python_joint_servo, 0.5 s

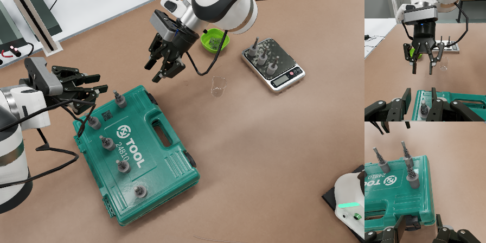R joints -32 43 55 -110 18 146 -83, 593 -171 151, 1 72 -69, 99 -9 -9, 52. L joints 13 46 -64 -107 -54 168 113, 575 -19 240, 5 -88 -47, -100 -6 0, 36. Camera 152 15 810, 36 -24 -90, -53 -85 1
right.servo_j([-0.551, 0.749, 0.960, -1.928, 0.306, 2.551, -1.452])
right.gripper.move(0.052)
left.servo_j([0.233, 0.800, -1.114, -1.876, -0.943, 2.930, 1.980])
left.gripper.move(0.036)

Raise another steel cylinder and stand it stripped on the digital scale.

right.servo_j([-0.579, 0.830, 1.076, -1.915, 0.387, 2.556, -1.639])
